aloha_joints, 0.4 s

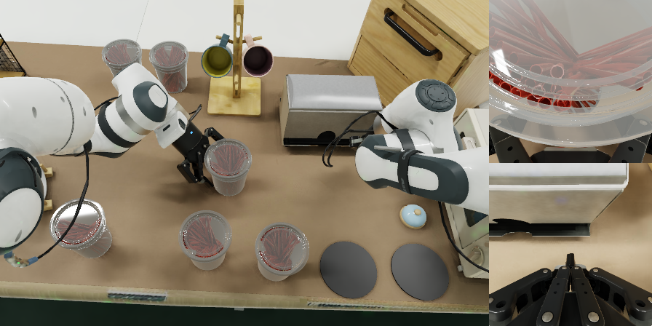R joints 24 -1 -18 -141 -4 156 8, 546 -320 69, 30 1 -95, 4 -100 0, 0. L joints -13 22 -10 -115 -48 117 128, 482 55 24, -33 -64 -70, -89 46 0, 88. Camera 2 6 857, 53 -1 -85, 3 -100 4
[-0.232, 0.386, -0.169, -1.999, -0.840, 2.042, 2.232, 1.00, 0.419, -0.026, -0.320, -2.454, -0.062, 2.720, 0.137, 0.00]

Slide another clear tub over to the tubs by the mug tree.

[-0.254, 0.401, -0.182, -2.012, -0.854, 2.090, 2.236, 1.00, 0.419, -0.026, -0.320, -2.454, -0.062, 2.720, 0.137, 0.00]
